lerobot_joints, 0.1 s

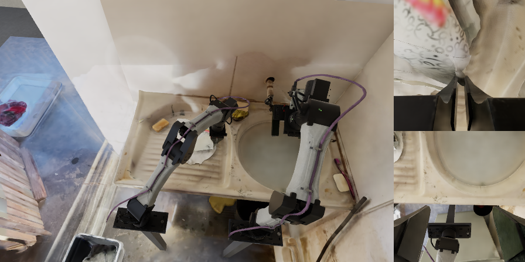R joints -12 85 111 -87 -5 -11, 275 -279 325, 49 -1 -87, 0 -100 1, 87. L joints -34 145 129 -67 -7 -40, 402 -49 22, 16 4 -99, 10 -99 -2, 9. Camera -185 7 998, 54 3 -84, 10 -100 2
{"right_j1.pos": -11.5, "right_j2.pos": 85.1, "right_j3.pos": 111.2, "right_j4.pos": -87.1, "right_j5.pos": -5.0, "right_j6.pos": -10.8, "right_grip.pos": 100, "left_j1.pos": -34.3, "left_j2.pos": 145.3, "left_j3.pos": 128.9, "left_j4.pos": -67.1, "left_j5.pos": -6.9, "left_j6.pos": -40.0, "left_grip.pos": 10}

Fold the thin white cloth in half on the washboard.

{"right_j1.pos": -11.5, "right_j2.pos": 85.1, "right_j3.pos": 111.2, "right_j4.pos": -87.1, "right_j5.pos": -5.0, "right_j6.pos": -10.8, "right_grip.pos": 100, "left_j1.pos": -34.5, "left_j2.pos": 146.8, "left_j3.pos": 128.6, "left_j4.pos": -66.6, "left_j5.pos": -5.6, "left_j6.pos": -41.3, "left_grip.pos": 0}
